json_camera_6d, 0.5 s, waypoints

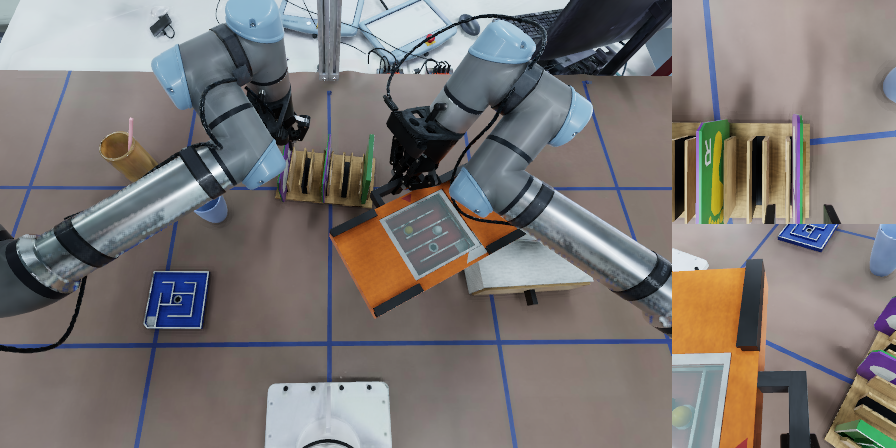R 124 -79 696, -37 57 73, -47 -80 37, 16. L -123 -182 758, -2 35 94, -100 -9 1, 40. Camera 820, 2 -35 -94
{"right": {"position": [0.124, -0.079, 0.696], "rotation": [-0.797, 0.209, -0.567, -0.474, -0.797, 0.373], "gripper": 0.016}, "left": {"position": [-0.123, -0.182, 0.758], "rotation": [-0.092, 0.931, -0.354, -0.996, -0.094, 0.012], "gripper": 0.040}}

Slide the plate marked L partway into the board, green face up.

{"right": {"position": [0.124, -0.079, 0.696], "rotation": [-0.797, 0.209, -0.567, -0.474, -0.797, 0.373], "gripper": 0.000}, "left": {"position": [-0.127, -0.182, 0.756], "rotation": [-0.092, 0.931, -0.354, -0.996, -0.094, 0.012], "gripper": 0.040}}
